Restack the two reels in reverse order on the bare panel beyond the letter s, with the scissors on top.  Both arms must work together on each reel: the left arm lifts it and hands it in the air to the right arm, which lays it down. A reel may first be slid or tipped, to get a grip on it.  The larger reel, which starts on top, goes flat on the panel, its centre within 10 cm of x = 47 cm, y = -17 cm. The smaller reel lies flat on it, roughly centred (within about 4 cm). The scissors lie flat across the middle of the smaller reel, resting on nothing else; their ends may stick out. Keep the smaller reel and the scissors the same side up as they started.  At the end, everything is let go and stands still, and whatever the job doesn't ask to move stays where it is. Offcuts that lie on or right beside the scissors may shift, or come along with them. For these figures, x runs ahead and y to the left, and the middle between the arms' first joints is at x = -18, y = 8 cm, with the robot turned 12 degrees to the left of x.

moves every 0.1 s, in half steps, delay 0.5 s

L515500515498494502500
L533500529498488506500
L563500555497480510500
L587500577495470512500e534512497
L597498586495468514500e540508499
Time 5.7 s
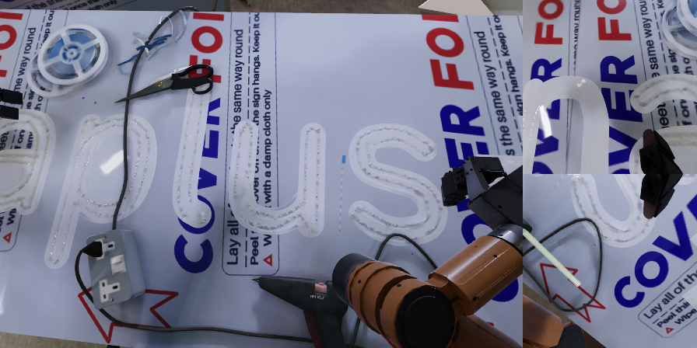C575 R590617271500600498400500507150e583613201 L329618319500600498578501562151e300599268

L601504586493468519500
L600498588495468516500
L597496584497468514500
L571498560497478510500
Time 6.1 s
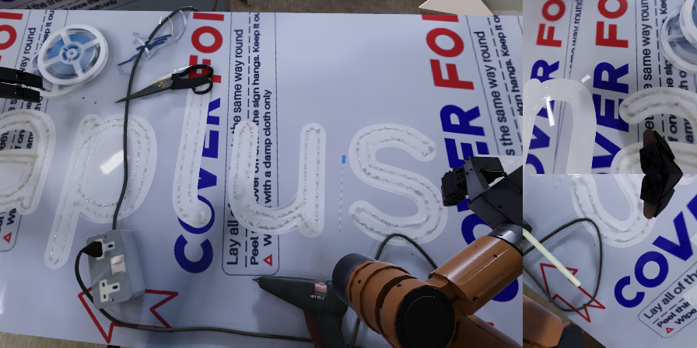C575 R590617271500600498400500507150e583613201 L341618331494600494566509574151e307600269

L547496538498488506500
L522498518500494504500
L506498503
hold
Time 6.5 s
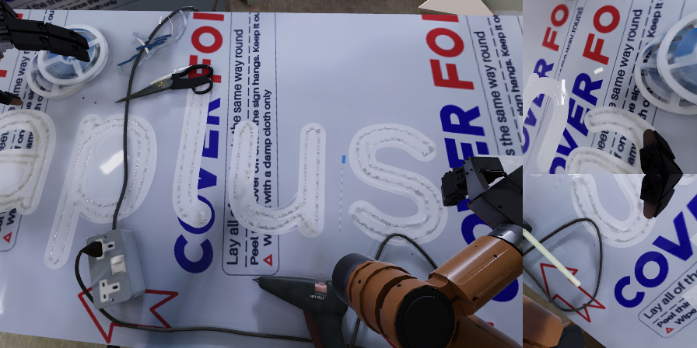C575 R590617271500600498400500507150e583613201 L362619350483598486543520588151e317600272

hold
hold
L498510502
L497520506
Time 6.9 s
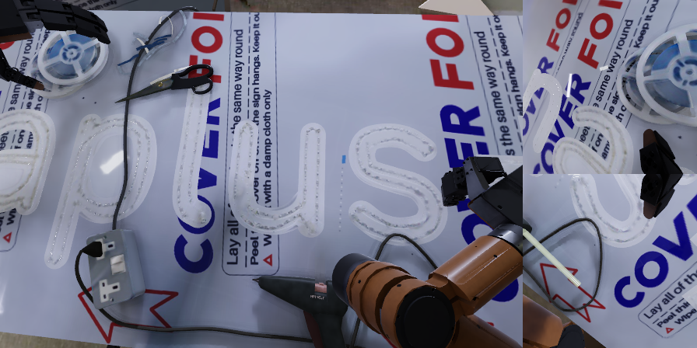C575 R590617271500600498400500507150e583613201 L368618354481597485538522590151e323598274

L489532513
L486538519
L484532521
L482524522
L482516522
L484510519
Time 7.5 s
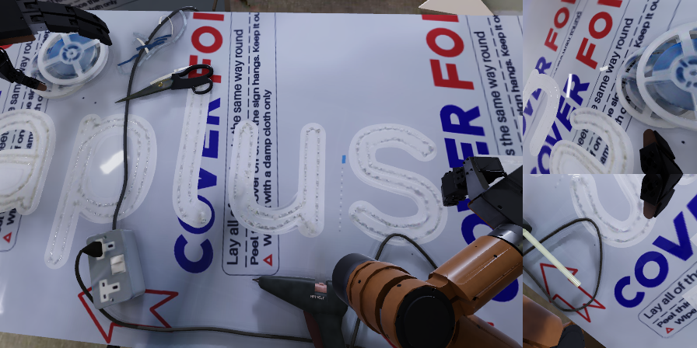C575 R590617271500600498400500507150e583613201 L367622356481597485538521590151e323598274

L487506515
L491504511
L495504506
L496504504
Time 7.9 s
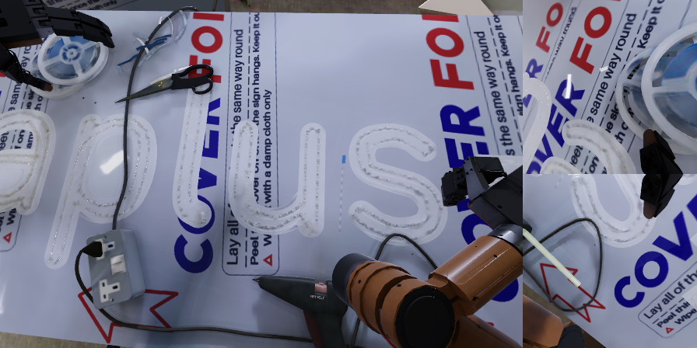C575 R590617271500600498400500507150e583613201 L363628361481597485538522590151e322597275

L498502502
hold
hold
hold
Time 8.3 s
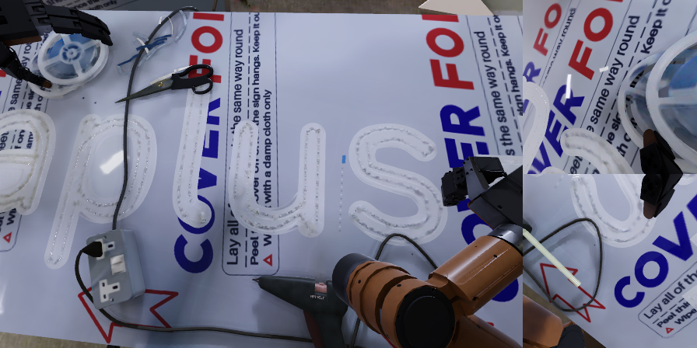C575 R590617271500600498400500507150e583613201 L361629363481597484538522590151e321595277

L498502502500500500469
L498504502500500500469
L500500500500500500493
L500500500
L502496498
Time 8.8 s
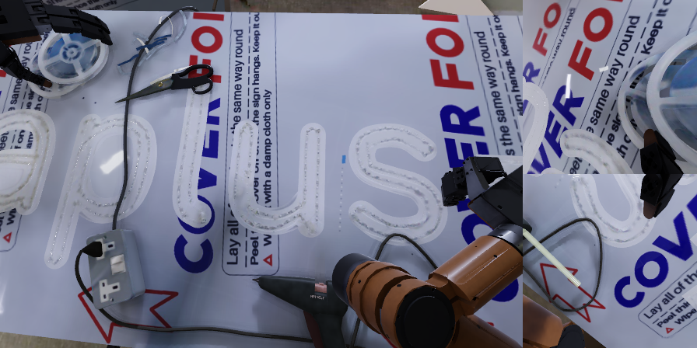C575 R590617271500600498400500507150e583613201 L361629363481597484538522590151e321595277

hold
hold
L498484500
L496468500
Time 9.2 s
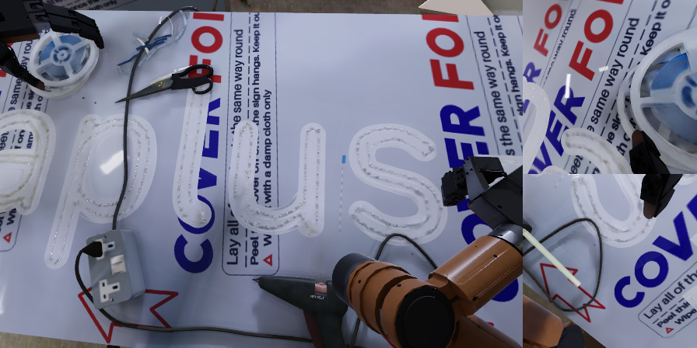C575 R590617271500600498400500507150e583613201 L361628363482597484538522590124e321595277

L496462504
L496462504
L496478502
L498496502
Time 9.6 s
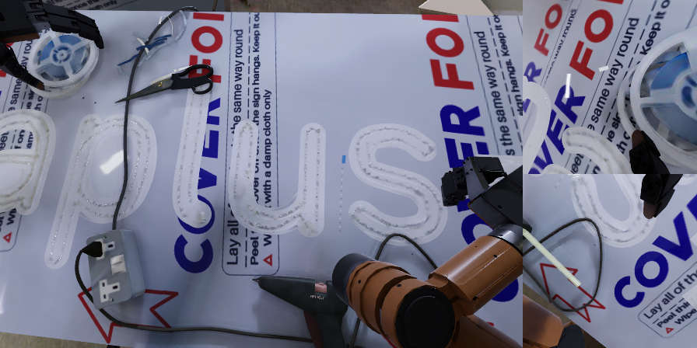C575 R590617271500600498400500507150e583613201 L361626363482597484538522590124e321594278

hold
hold
hold
hold
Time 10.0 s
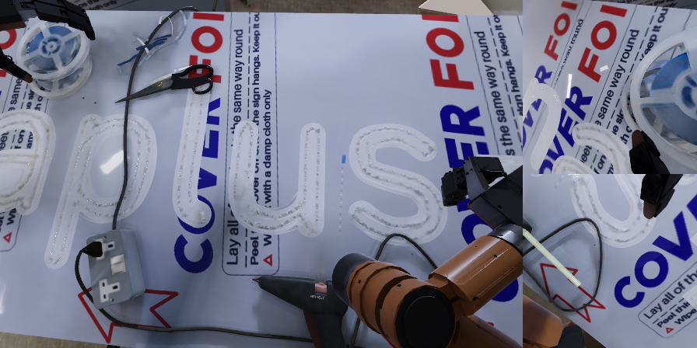C575 R590617271500600498400500507150e583613201 L361619363482597484538522590124e320593280

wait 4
R485494515503502508460 L520494496
R472486530505504516460 L539488491
R447474561512508529460 L575478486500498500500
R425464584517512541460 L603470482
R415456593518514545489 L619466478502498498500
R413456595518514545491 L624464476
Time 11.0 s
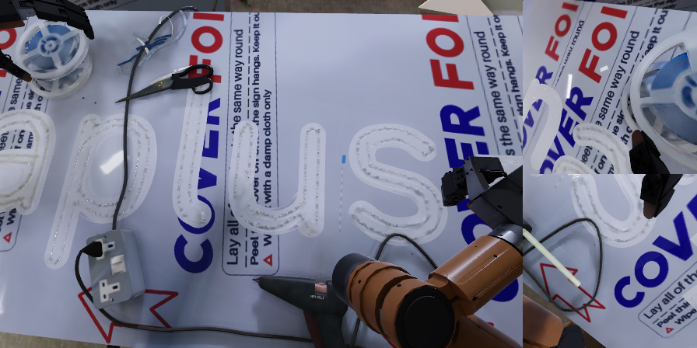C575 R589617273498600499400498508112e579613204 L362619363482597484538522590124e322593279

R407458596520512547500 L626464474500500498500
R403462592520512549500 L628464475500498498500
R397468585518514551500 L628466475
R392474579518514551500 L628468475500498498500
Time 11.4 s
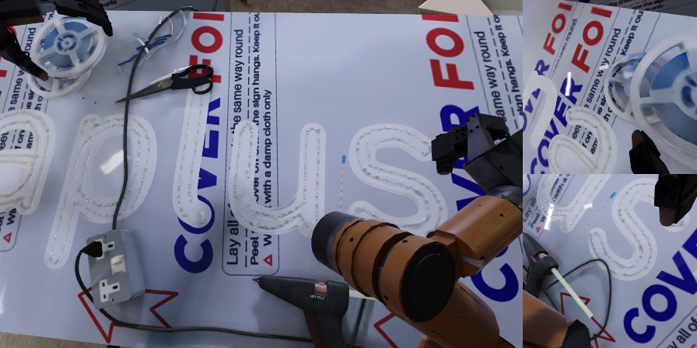C575 R575610288472595511406470515062e565610220 L382613359483597483536522591123e332593278

R387482571520514549500 L628472475
R385488566520514549500 L628474473
R380496556518512549500 L628476473500498498500
R378502550518512549500 L628478473
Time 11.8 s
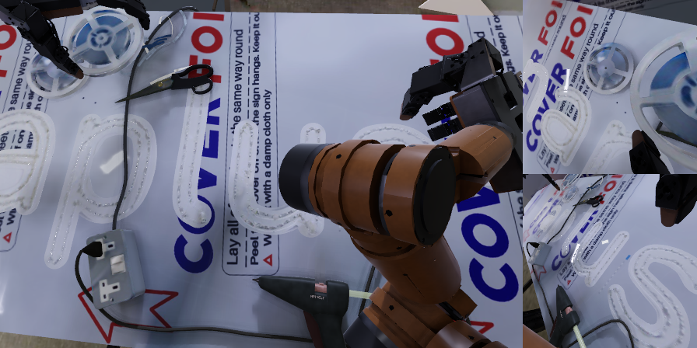C575 R554603309441575529426435517061e550602236 L410606354484597483535522591123e347591275

R379506546518512547500 L630482471500498498500e550454494
R383508544518510547500 L632482471e542448501
R414506531513506533500 L622484476
R445506517506504520500 L618482476500498500500
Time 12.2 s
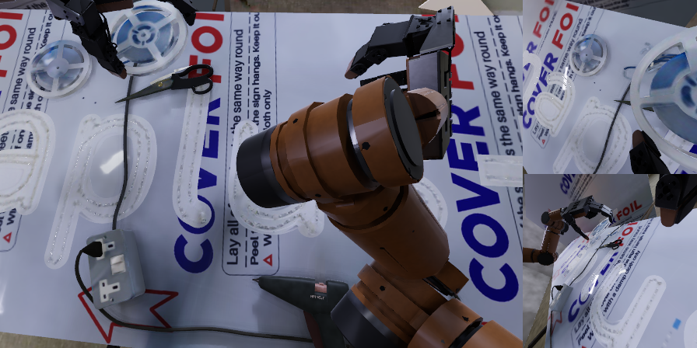C575 R528600324422542547458410511061e545596243 L437601349485597482533522592123e362584272

R475502508503502510500 L587486481
R494500502 L557490485e511456513
Re519496516 L528496494e495480514
Re519496514
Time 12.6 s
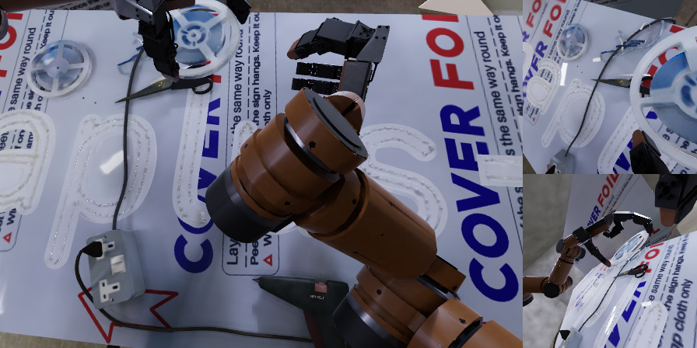C575 R505601333418508557491400501061e545595244 L465598344486597482532522592123e374573270

hold
hold
hold
hold
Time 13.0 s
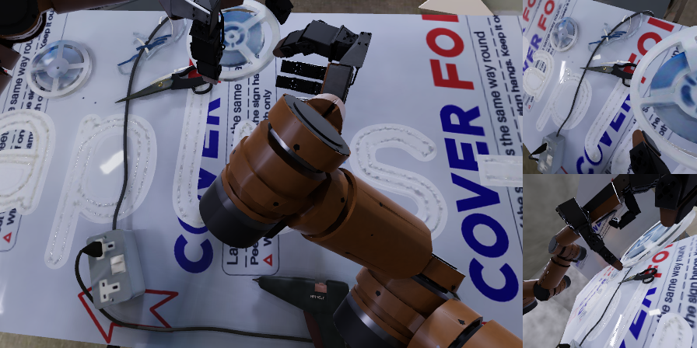C575 R501601334419504558496400500061e545595244 L478596341487597481531522593123e380563270

hold
hold
hold
hold
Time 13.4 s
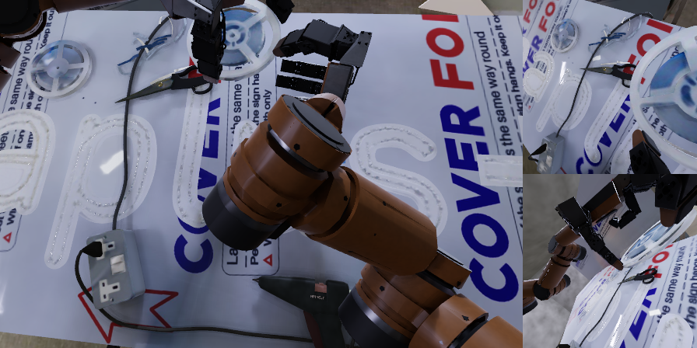C575 R501601334419504558495400500061e546594246 L478596341487597481531522593123e380562271

R489500507
R477502516
R460502527
R447500536e485460537
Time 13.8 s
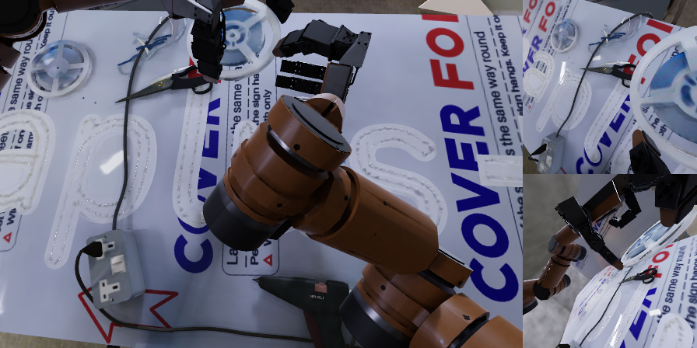C575 R501601334418504558495400500061e546594246 L478596341487597481531522593123e380562271

R454498530e495460537
R472498524
R485500511
R496498502
hold
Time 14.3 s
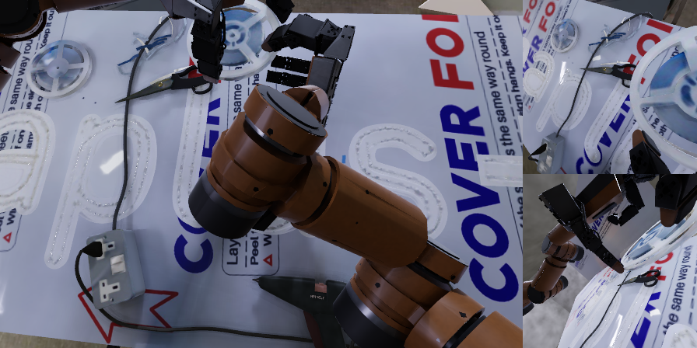C575 R493602339419504558496400500061e543590249 L478596341487597481531522593123e380562271

hold
R496502502500500500460
R492502505500500500460
R492500505500500500482
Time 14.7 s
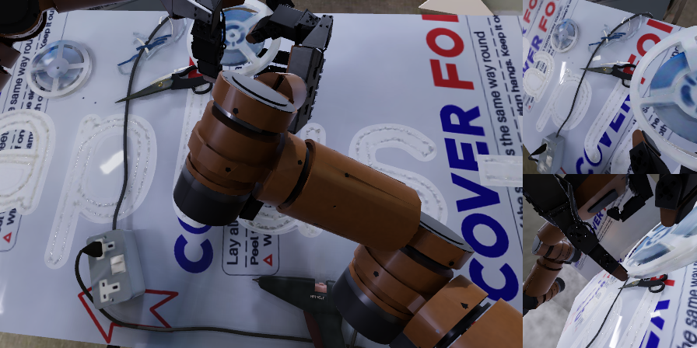C575 R489602342419504558495400500061e542586253 L478596341487597481531522593123e380562271

R494500502500500500481e516486519
Re518488519
R504498504
hold
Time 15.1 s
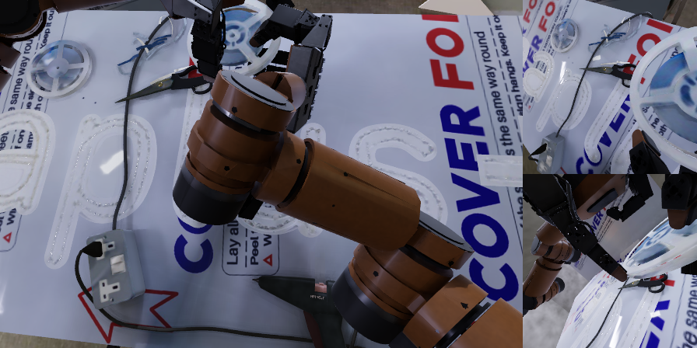C575 R489602343419504558495400500020e542585253 L478596341487597481531522593123e380562271

hold
hold
hold
L493500489500500500529
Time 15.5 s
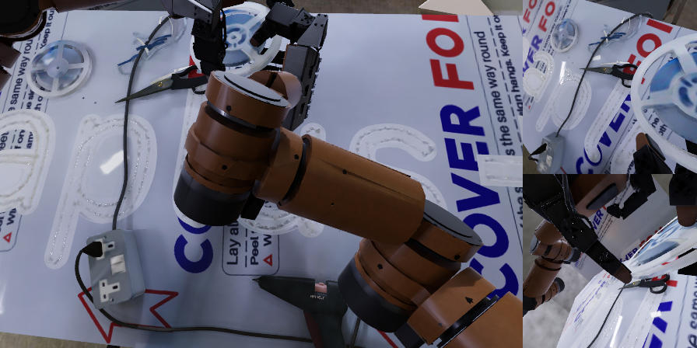C575 R488602343418504558495400500000e543583255 L478596341487597481531522593123e379562271

L486500477500500500529
L491496483502500500510
Re515490515 L495492492e479508516
R520500500502492496500e542496521 L498472496e480488526
R542500503501484490500 L496454504
R580506501501472486500 L480472506
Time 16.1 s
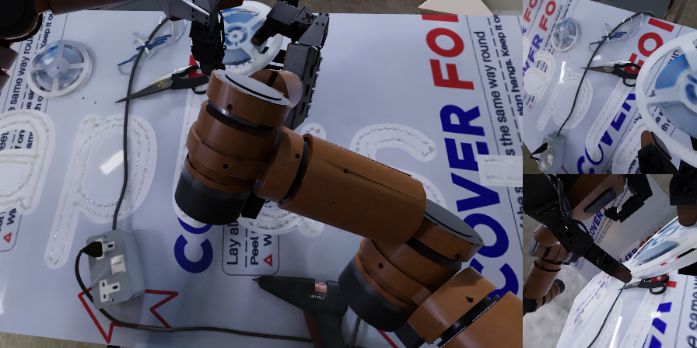C575 R488602343419504558495400499000e544583256 L477596339487597481531522593151e378564271

R613506503503460482500 L460498505
R633510507502456478500 L422518508
R637510507502454476500 L391524513500502502500e418568527
R637516507502452476500 L375530516e406566526
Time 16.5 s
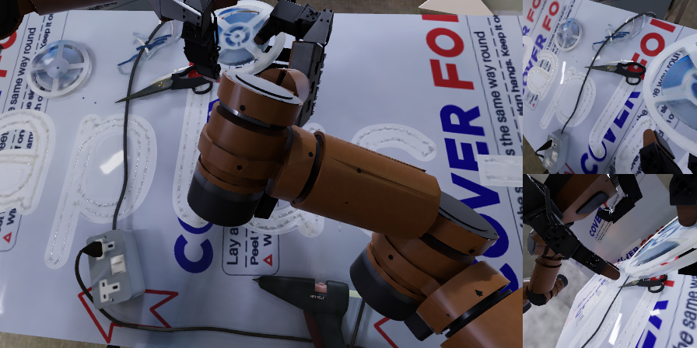C575 R492602344415507552491400499000e554584258 L476590338487597482531522593151e375567272

R633522509502452476500e636486467 L371528519500502502500
R625528512502452476500e612480465 L371530517500504502500
R613534511500452478500 L369532517
R597534510500452476500 L369534515
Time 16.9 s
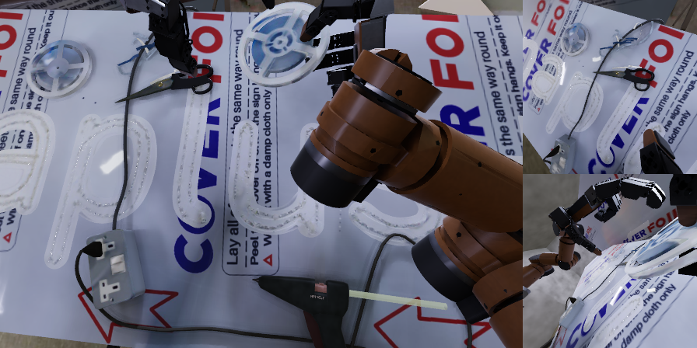C575 R518603344405522520476403491000e582587258 L461591339487597482532522592151e365574275

R581532509502452476500 L369536513500502502500e409544489
R557536507501474490500 L370540511e412538483
R539540505 L372540508500502500500
R516536497 L372544506
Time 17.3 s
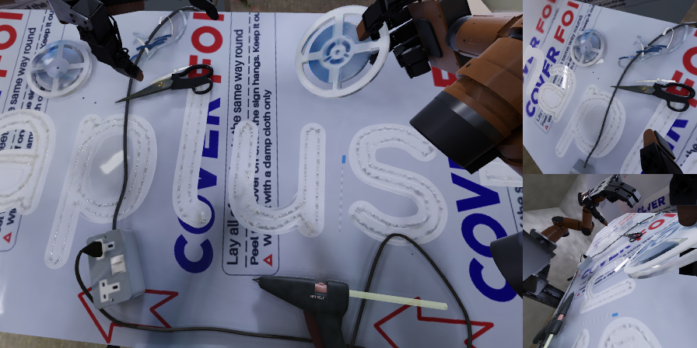C575 R545609347410541483464410476000e606583253 L433597342485597482534522592151e345586279

R500526496 L372546506500502502500
R496514494 L372546504
R496504494 L374546504
R494500497 L378548502498502502500e445516464
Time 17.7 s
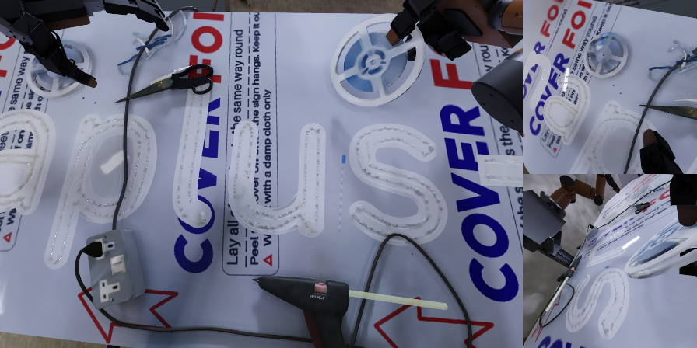C575 R559616349421551466460415466000e615578250 L405605345484597484536521591151e325594276

R494502497 L382546502e455512470
R494502495 L416530503
R494502495 L446520500
R498500498 L476510500
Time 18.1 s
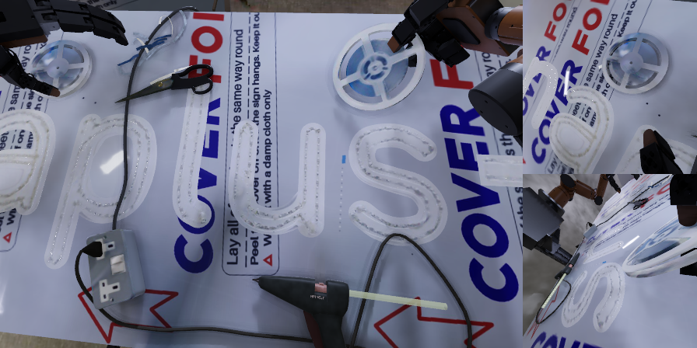C575 R560619349421551466460415466000e616579248 L378614346483597485537520591151e307598270

R498500498 L494502498
hold
hold
hold
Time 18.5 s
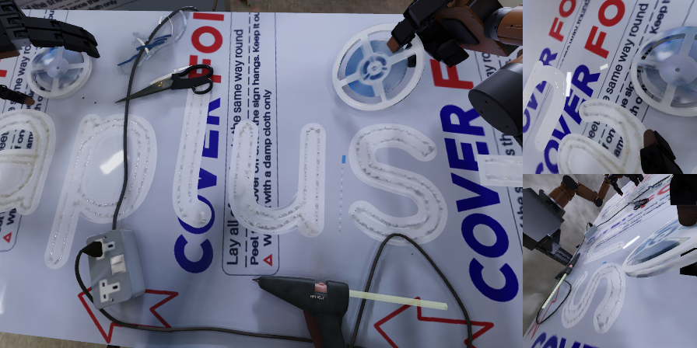C575 R559619349421550466460414467000e616579248 L359621346482597484538521590151e299600266

hold
R506504500502500494540 L495510506
R514506499503500488540 L489518511
R510510501506502473528 L482528520
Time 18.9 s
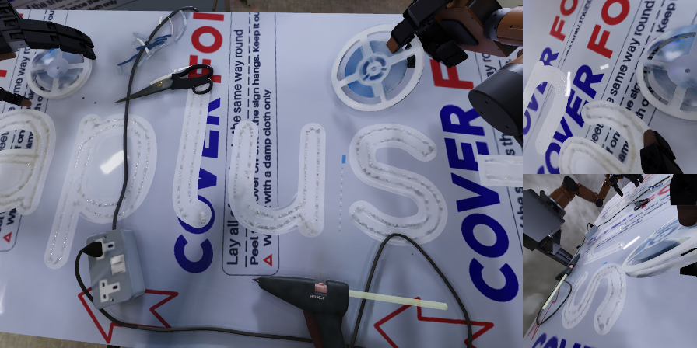C575 R559619349420550465461414467000e616579248 L358621346483597484538522590151e298600265

R504512502511504459509 L476536526
R500514502514506451500 L476528526
R502518504516508445500 L476522526
R500520504518508444500 L478514524
R502522504520508444500 L484510521
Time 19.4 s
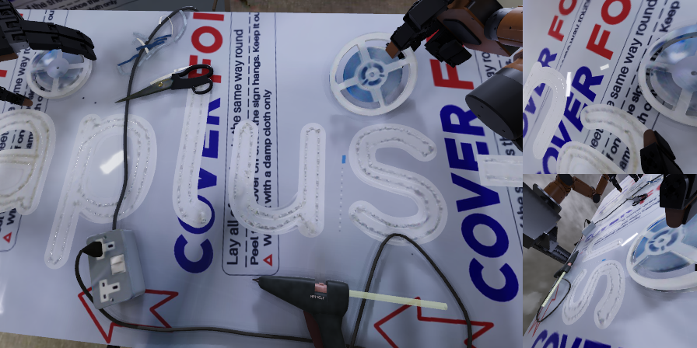C575 R561621349426560468451420465049e615579249 L356625349482597485538521590151e299599266

R504524504518506450500 L487506517
R504522504517504457500 L491504511
R502514502508502475500 L495504506
R498506500 L498504504
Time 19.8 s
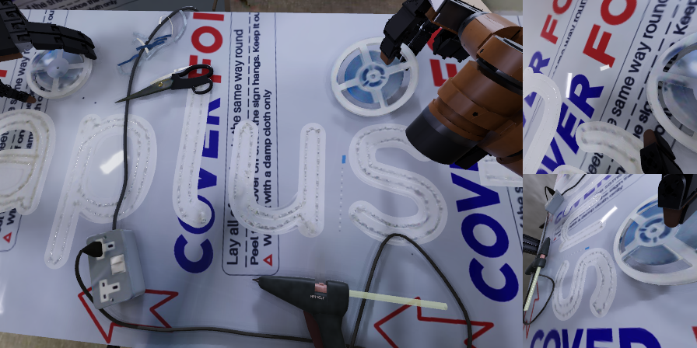C575 R563624350455587481422451462051e606581254 L350630355482597484538521590151e299598268

hold
hold
hold
hold
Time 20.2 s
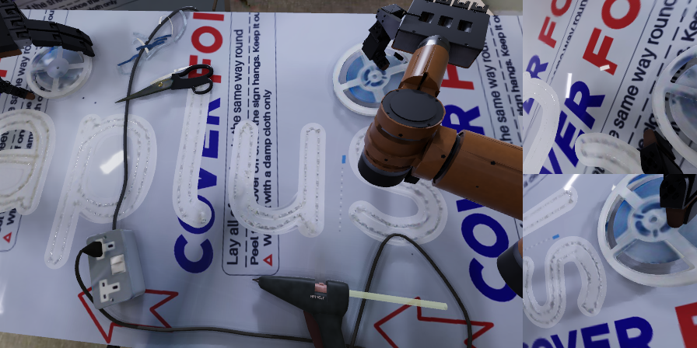C575 R564628351482598492410481461051e597584256 L348632357483597484538522590151e300597270

R506498502500498498540 L500500500500502500466
R512496505502498496540 L500498500500502500466
R519482509498500506513 L502496500500500502491
R521472508493500515500 L500498498
R521460510491500519500 L500478500
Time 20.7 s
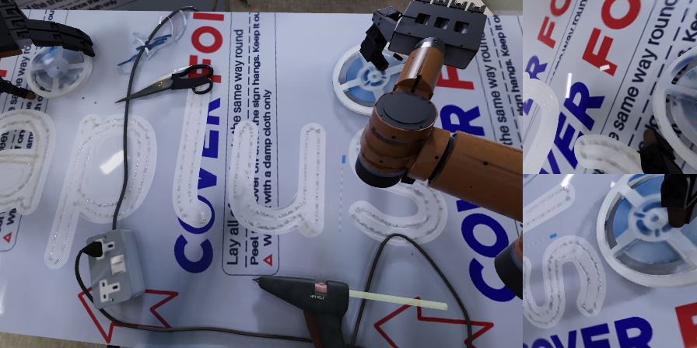C575 R564628351482598492410481461051e597583256 L348632357483597484538522590151e300596270

R519456510492502521500 L500464500
R511472507497502512500 L500458500
R502492502 L498454502
L498472502
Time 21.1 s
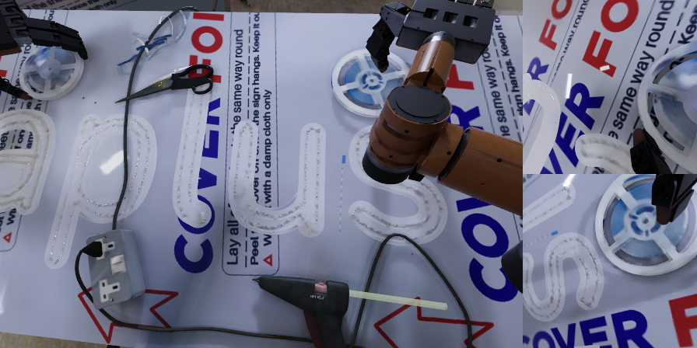C575 R567625352479597490411476461091e600582256 L349631358482597484538522590121e299596271

L500492502
hold
hold
R488490501501504508471 L516496499
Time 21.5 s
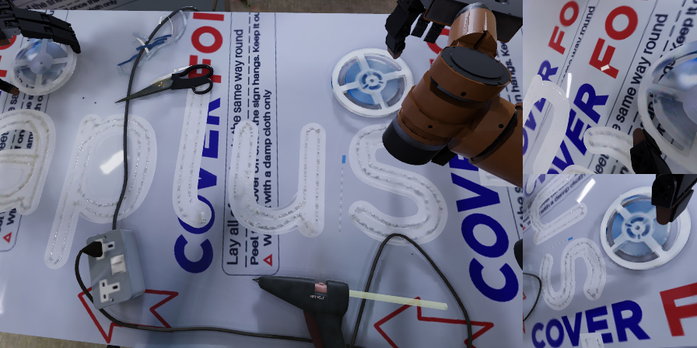C575 R570620353470594487413467463091e604579257 L349622357482597484538522590121e298594272

R476482502501510516471 L534490495
R450464504504522530500 L570480492500498498500
R430450506505530542500 L600474490
R420446505506532546500 L615468487
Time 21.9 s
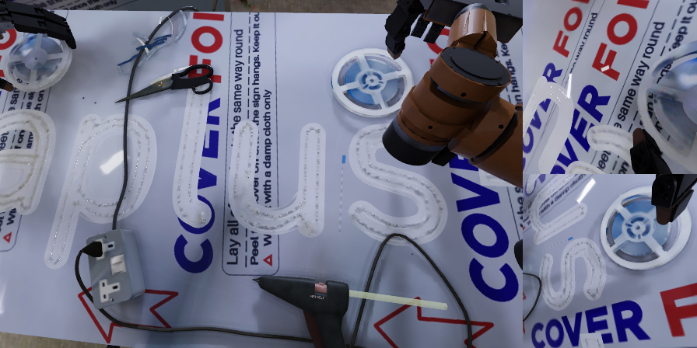C575 R570620353470594487413467463091e603579257 L349621358482597484538522590121e298593273

R418446503506532548500 L621466486502498498500
R411456493506532548500e421518510 L623466488
R407464486506534548500e412524501 L623466488
R397476472506534550500 L623466486502498500500
